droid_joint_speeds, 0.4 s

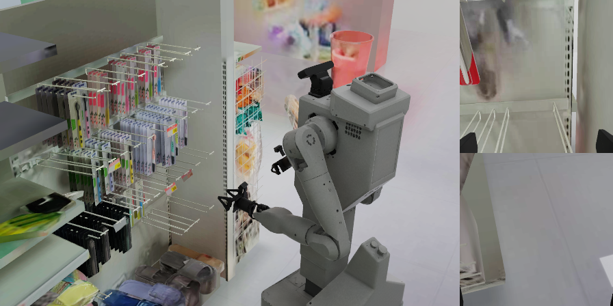R joints 5 -9 -1 96 0 -40 1, 604 -301 424, 78 -9 -62, 1 -99 15, 89. L joints -34 0 -3 -114 -8 -16 -20, 426 245 544, 95 27 13, 28 -96 -5, 72. Torso joints -485. Base. Camera -1316 1732 1953, 67 -58 -46, -66 -75 0

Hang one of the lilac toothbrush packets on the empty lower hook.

[0.00, 0.00, 0.00, 0.00, 0.00, 0.00, 0.00, 0.01, 0.38, 0.02, -0.30, 0.33, -0.33, -0.49, -0.39, 0.18, 0.000, 0.000, 0.000, 0.000]
